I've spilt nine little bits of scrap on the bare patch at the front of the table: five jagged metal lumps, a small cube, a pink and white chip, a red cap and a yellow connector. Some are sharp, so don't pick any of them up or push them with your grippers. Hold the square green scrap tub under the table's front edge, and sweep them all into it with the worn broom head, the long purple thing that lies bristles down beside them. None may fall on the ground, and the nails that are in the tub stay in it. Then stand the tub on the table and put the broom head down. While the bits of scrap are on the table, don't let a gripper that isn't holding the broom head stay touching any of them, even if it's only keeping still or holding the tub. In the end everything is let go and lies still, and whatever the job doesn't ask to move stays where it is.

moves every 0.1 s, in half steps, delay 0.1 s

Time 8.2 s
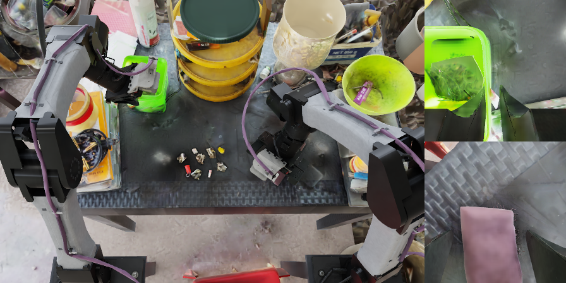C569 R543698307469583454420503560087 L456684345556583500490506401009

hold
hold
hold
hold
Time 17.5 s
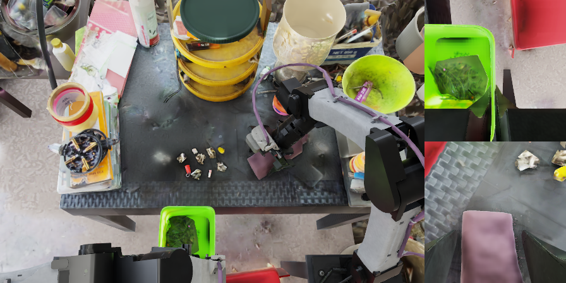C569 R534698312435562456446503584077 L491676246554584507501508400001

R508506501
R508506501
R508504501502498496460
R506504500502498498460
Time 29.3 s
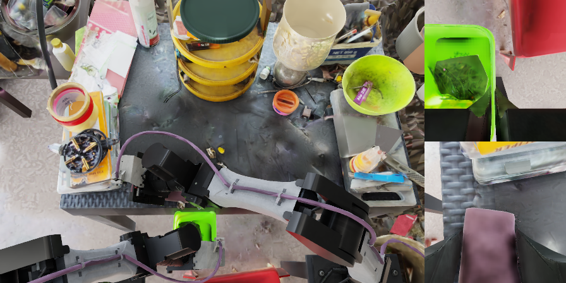C569 R459696297420560510505489599062 L492722250554584497501496400001

R498510442492500499490
R497510460492498499490
R498478476492498501490
R501448482492496501490
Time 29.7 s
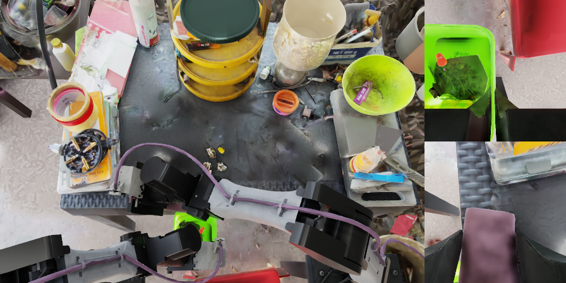C569 R458696292420559511507490599062 L492722250554584497501496400001

R499440484494496500490
R496416506498496506490
R494388530503498514490
R487388537505498518490
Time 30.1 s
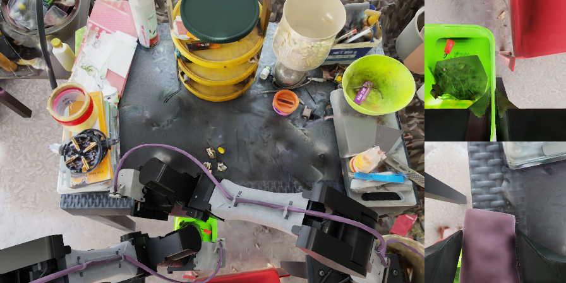C569 R462697288425566507505495600062 L493722250554584497501496400001

R488378561508500526490
R494366589512502529490
R490366583514502529490
R475368568516500531490
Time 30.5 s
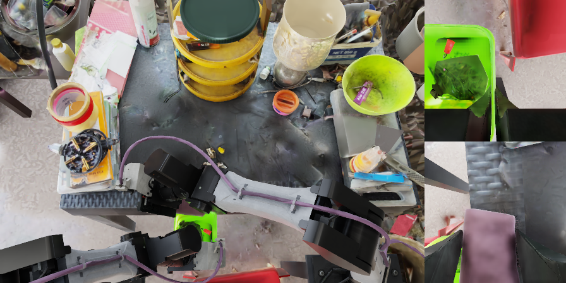C569 R469697291430572503505500600062 L493722250554584497501496400001

R459370545518498533490
R452368531517496535490
R452368531516496533490
R463362549516498533490
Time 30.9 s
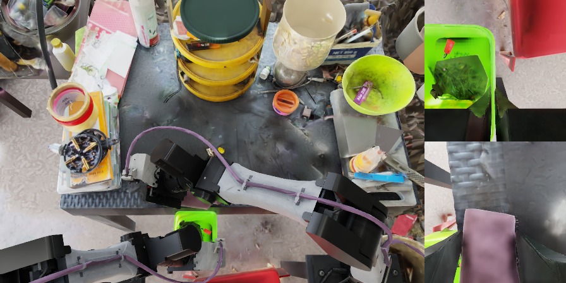C569 R470697295430572504506500600062 L493722250554584497501496400001

R485368571516498531490
R512396585512500523490
R528430588509502513490
R534452584507502510490
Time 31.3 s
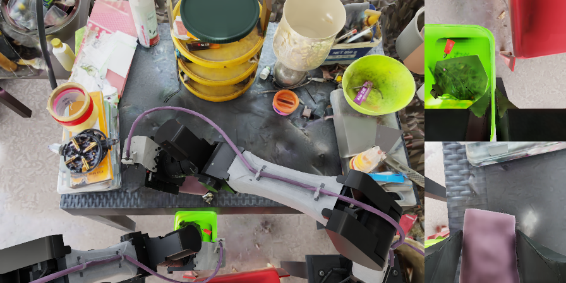C569 R469685301424564507505496600062 L493722250554584497501496400001

R530454582507498512490
R528454584509498513490
R530458586509498513490
R534468586507498510490
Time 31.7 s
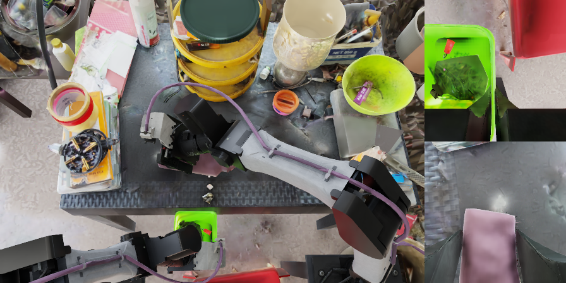C569 R478683315424564509508496600062 L493722250554584497501496400001

R534476584507498508490
R517480563507496508490
R512500555504496506490
R514514549
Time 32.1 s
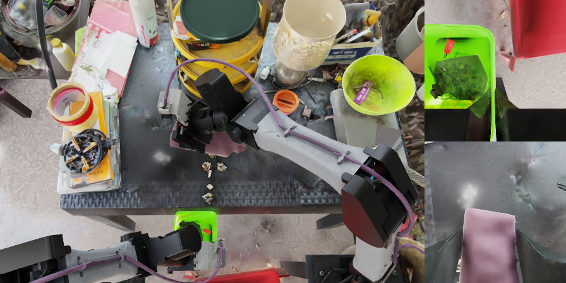C569 R484680327422562511510495599062 L493722250554584497501496400001

R513518547
R513512545
R509510539504500504490
R502508532504500506490
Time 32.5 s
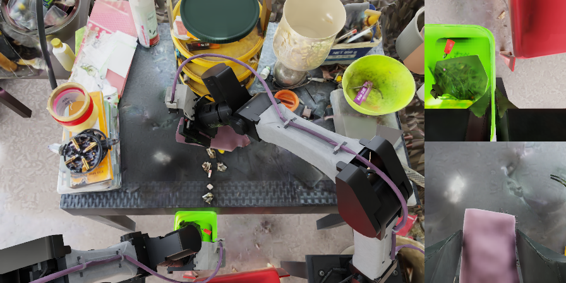C569 R487684331422562510509495600062 L493722250554584497501496400001

R498512526502498506490
R500516524
R504522522
R504520524
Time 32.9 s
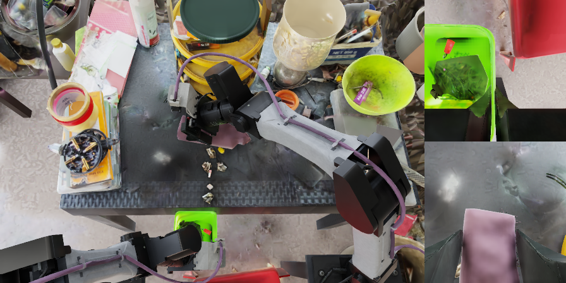C569 R488686333422561509508495600062 L493722250554584497501496400001

R504518522
R503518520
R503516516
R503514512
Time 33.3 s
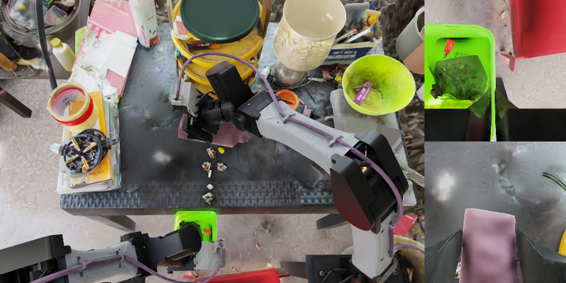C569 R488687335421561510508494600062 L493722250554584497501496400001

R501512512
R501510512
R503510512
R503508510
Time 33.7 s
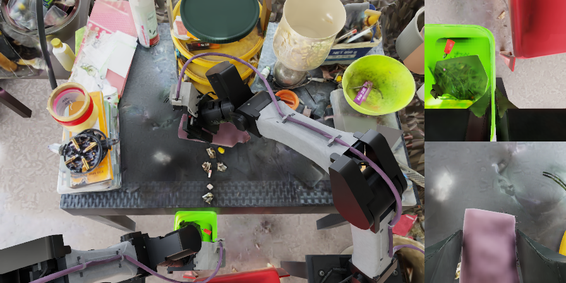C569 R488688335421560509508494600062 L493722250554584497501496400001

R501504508
R498498504
R496496502
R498494502
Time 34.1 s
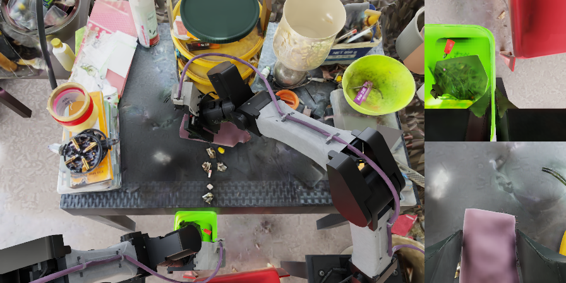C569 R489689336421560509508495600062 L493722250554584497501496400001

R498496502
R498496502
R498496502
R498496502
R498496502
R498496502
R498496502
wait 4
R504522500500498500490 L510500501
R506540500500494500490 L522500500
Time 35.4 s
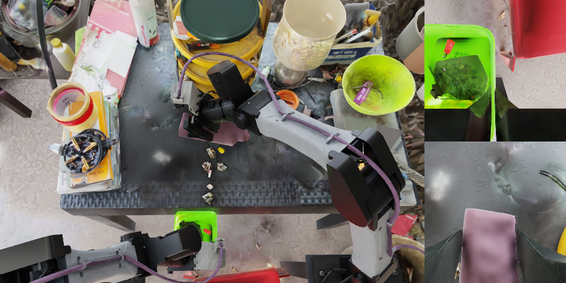C569 R488689336420560510508494600062 L493722250554584497501496400001

R510556497500492498490 L534498502
R515568491496490496490 L540496503
R515566487496492496490 L540496505
R513562483496494496490 L536498505
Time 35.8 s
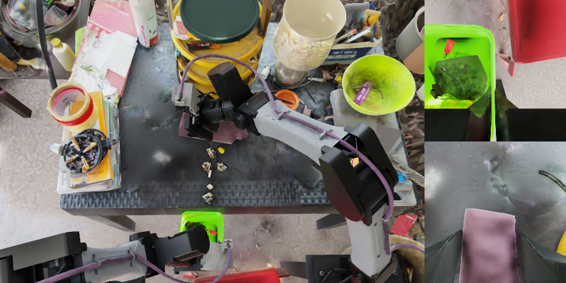C569 R488693338419558509505492600062 L497722249554584496500495400001

R513550481494498496490 L536498505
R515546481494498494490 L538498505
R516542469492498495490 L526496504
R515540459492496495490 L514496505
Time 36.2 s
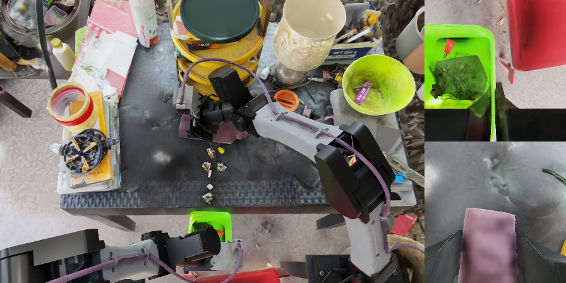C569 R487696339418557508504491599062 L503722249554584496500495400001

R516538443491494493490 L506498504
R515532431492492495490 L504498504
R514526415492492495490 L504498504
R511528399491490493490 L504498504
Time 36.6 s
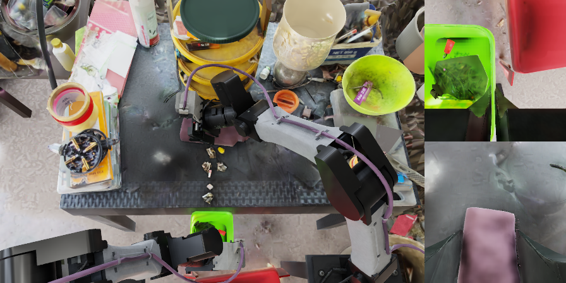C569 R488697336418556508503490599062 L503722249554584496500495400001

R508526391489492491490 L504498504
R506522393489496493490 L502498502
R509520401489498493490
R512520413489502491490
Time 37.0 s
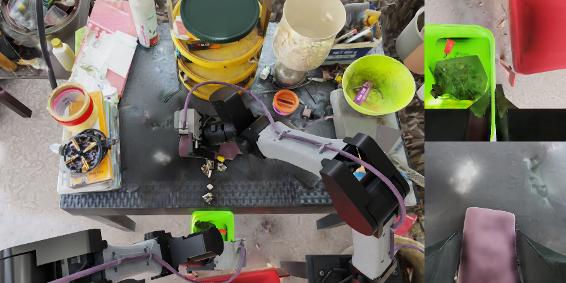C569 R487697324417555504497489599062 L504722250554584497501496400001

R515516429489504491490
R516516447491506491490
R517516453491506493490
R515514453493506492490
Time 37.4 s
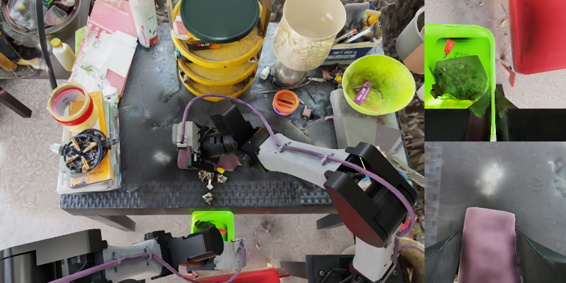C569 R487697317417556502496490599062 L504722250554584497501496400001

R515514451493504492490
R515514451491504493490
R515514453491504493490
R515512453493504492490
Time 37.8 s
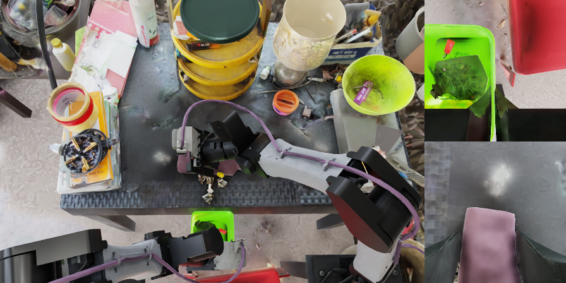C569 R487697314417556503497490599062 L504722250554584497501496400001

R515512455493504492490
R515512461493504492490
R516512469494504494490
R516512473494504494490
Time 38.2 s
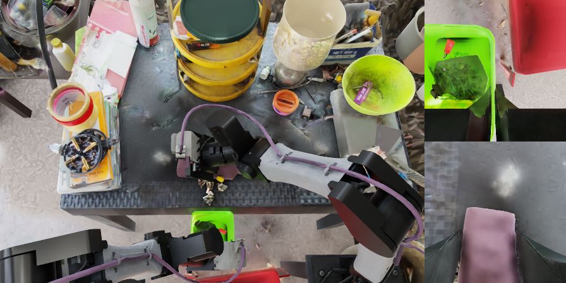C569 R487697311417556502497491600062 L504722250554584497501496400001

R516512473494504494490
R516512473493504492490
R516514473493504492490
R513512479494502494490
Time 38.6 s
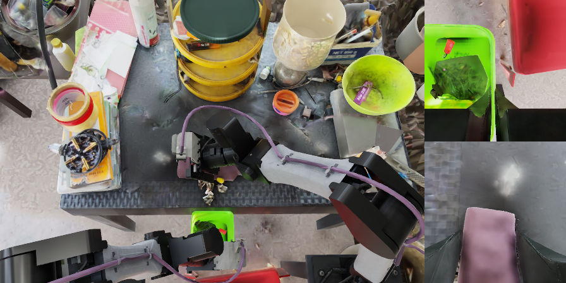C569 R487697311417556503497491600062 L504722250554584497501496400001

R509512485496502494490
R507512491
R506510494
R506510494
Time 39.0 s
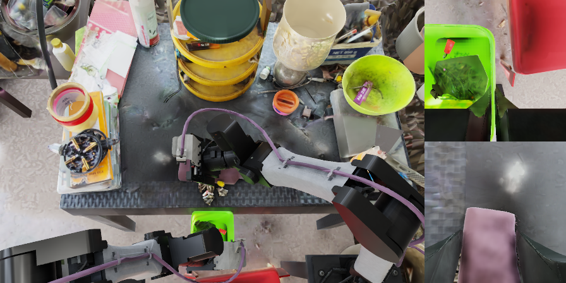C569 R488697309418557503498492600062 L504722250554584497501496400001

R506510496
R504508496
R504508498
R502508498
R502508498
R502506498
R502506498
R502506498
R502506498
R502506498
R502506498
R502506500
R502506498
R502506500
R501506484
R502506468
R503506456
R500506448496498500490
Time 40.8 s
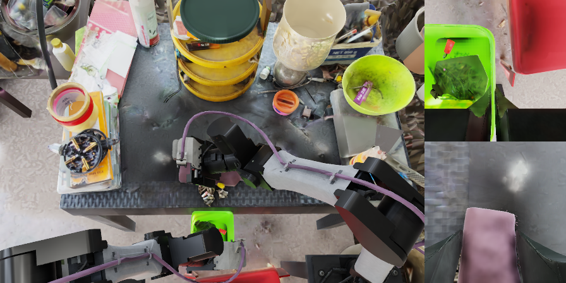C569 R489697307418558504499491600062 L504722250554584497501496400001

R498508446
R498508442492500501490
R496508440492500501490
R496508438490500501490
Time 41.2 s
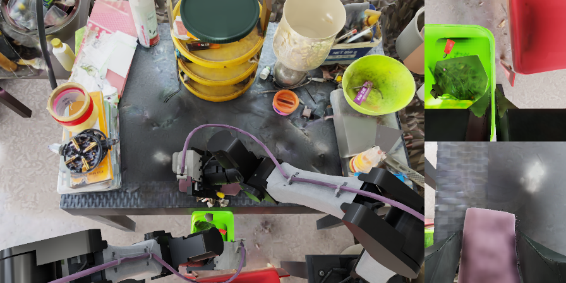C569 R489697301418557505498488599062 L504722250554584497501496400001

R498508440490498501490
R498508440490500501490
R499508454490500501490
R498510468490500499490
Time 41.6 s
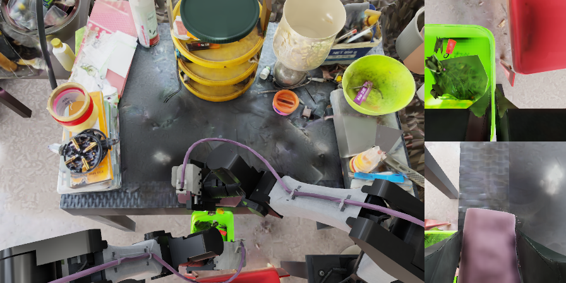C569 R488696293418556505498488599062 L504722250554584497501496400001

R501476484490500499490
R503442490492500501490
R509416507494500502490
R501388536501502512490
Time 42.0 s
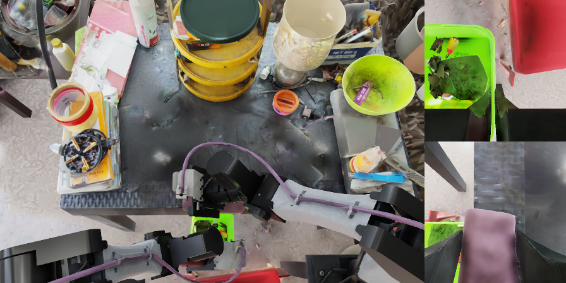C569 R492697288423563501497495600062 L504722250554584497501496400001

R497378570508504522490
R479378574514502529490
R480374584516502533490
R486380579516500531490
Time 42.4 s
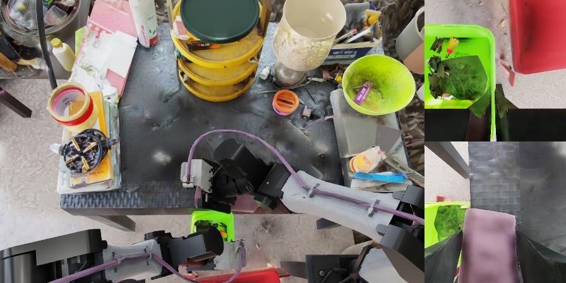C569 R499695291427568500500501600062 L504722250554584497501496400001

R494382591516500531490
R501384602520500531490
R503386602520500531490
R507394602522498531490
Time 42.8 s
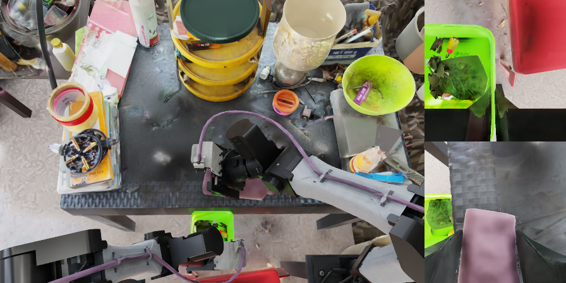C569 R505691300427568501504502600062 L504722250554584497501496400001

R510402606522498531490
R514410607522498529490
R500418584522498525490
R502430584520496523490
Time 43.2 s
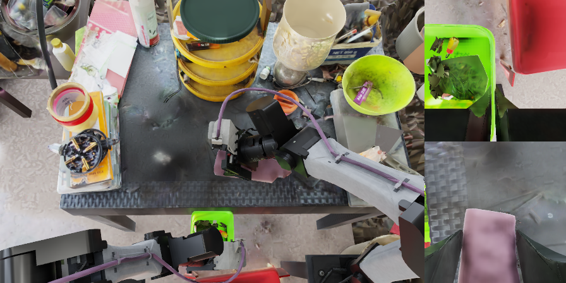C569 R512687311425565505507501600062 L504722250554584497501496400001

R511438591518498521490
R520440607518500521490
R511436591520500521490
R504442584522498521490
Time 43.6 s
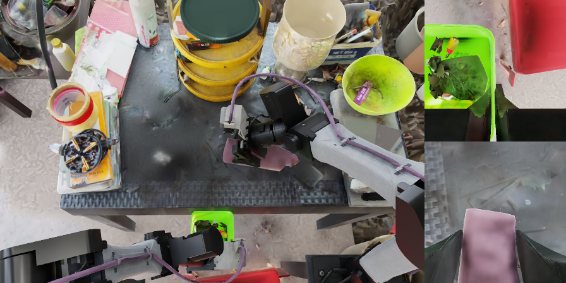C569 R517688319424565506509502600062 L504722250554584497501496400001

R504446580522496521490
R504452580519496519490
R504450578519498519490
R495450569521498519490
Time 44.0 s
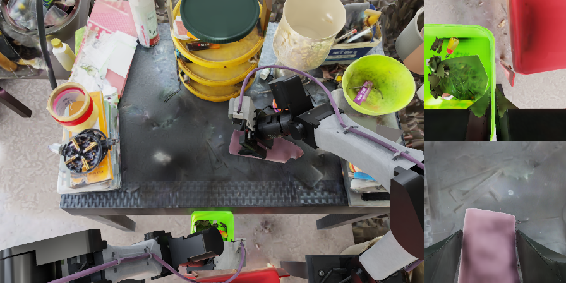C569 R522690326424564506510502599062 L504722250554584497501496400001

R490452561521498519490
R488454557521498519490
R490456557521498517490
R492458553519498517490
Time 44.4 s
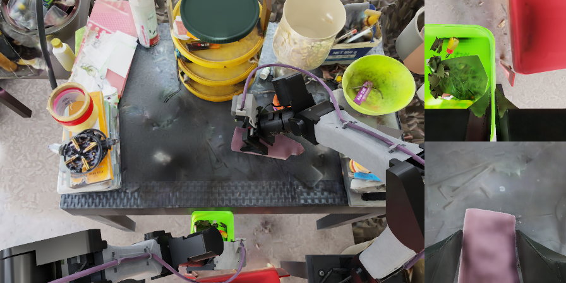C569 R523692328423564507510501599062 L504722250554584497501496400001

R492460553519498517490
R492460553517500517490
R491460549517500515490
R491456547517500515490
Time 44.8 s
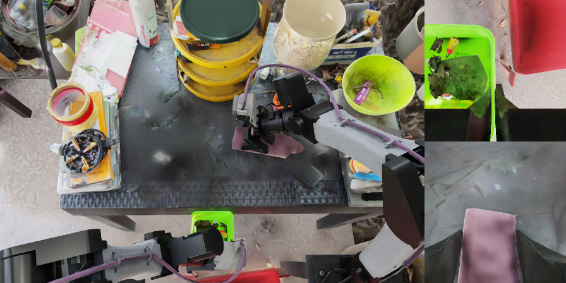C569 R524694330423563507510500600062 L504722250554584497501496400001

R489452545517498515490
R489450545517498515490
R489450545517500515490
R489448545517500517490
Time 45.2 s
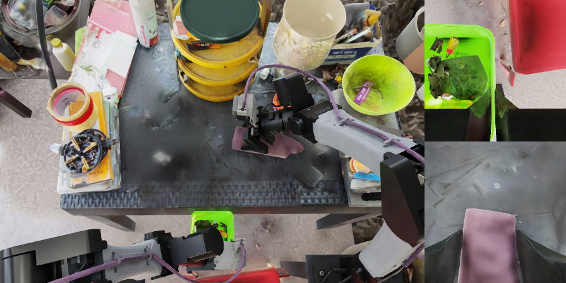C569 R524695330423564507510501600062 L504722250554584497501496400001

R489446545517500517490
R491452537515500513490
R490460527513498509490
R491472515508498505490
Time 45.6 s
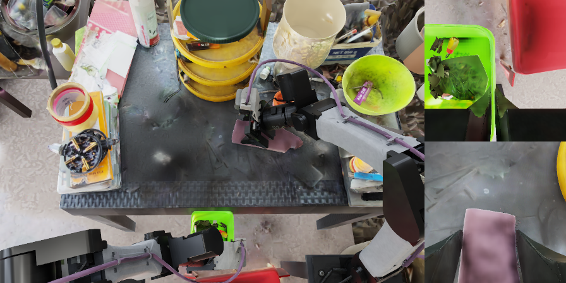C569 R524692334420559510510497599062 L504722250554584497501496400001

R495482508506500504490
R498488506
R500490502
R502492500
